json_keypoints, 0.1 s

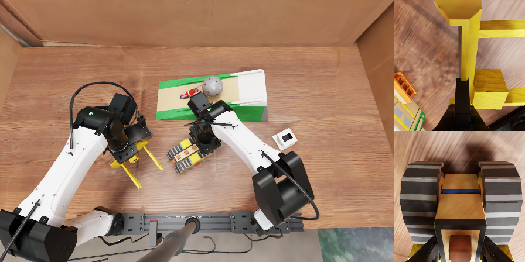R 261 -41 85, -11 24 -96, -86 -51 -3, 31. L 226 197 153, -2 10 -100, -78 -62 -4, 8. Camera 53 -33 850, 33 0 -95, -1 -100 0
{"right": {"points": [274.0, -70.0, 200.9, 283.2, -27.9, 86.1, 239.4, -54.1, 84.3]}, "left": {"points": [228.0, 185.5, 272.2, 214.6, 188.3, 152.2, 236.6, 205.7, 153.4]}}

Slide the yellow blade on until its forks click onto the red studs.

{"right": {"points": [270.4, -67.7, 192.4, 263.3, -36.6, 76.3, 246.2, -46.8, 76.3]}, "left": {"points": [208.0, 190.5, 276.7, 196.4, 186.0, 156.9, 207.8, 202.4, 156.8]}}
